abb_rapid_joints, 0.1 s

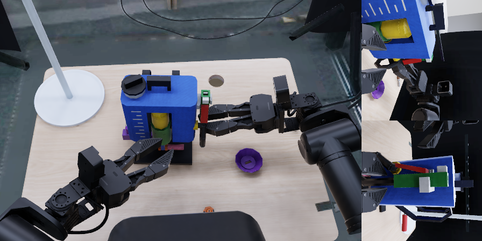R joints -26 -32 19 -78 -25 6 78, 503 -85 130, 4 97 -25, 100 -5 -3, 21. L joints 12 32 -10 -143 25 39 -17, 400 20 185, 63 -73 -26, -76 -65 0, 33. Camera 19 0 906, 54 -3 -84, -5 -100 0
T_ROB_R: MoveAbsJ [-25.7,-31.7,18.9,-77.6,-24.5,6.5,78.4], vmax, fine, tool0;
T_ROB_R: g_MoveTo 21.4;
T_ROB_L: MoveAbsJ [11.6,32.5,-10.0,-142.9,25.1,39.1,-17.3], vmax, fine, tool0;
T_ROB_L: g_MoveTo 32.8;

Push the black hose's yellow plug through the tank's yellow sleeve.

T_ROB_R: MoveAbsJ [-25.2,-34.5,17.2,-77.2,-25.8,6.1,80.7], vmax, fine, tool0;
T_ROB_R: g_MoveTo 23.8;
T_ROB_L: g_MoveTo 32.9;
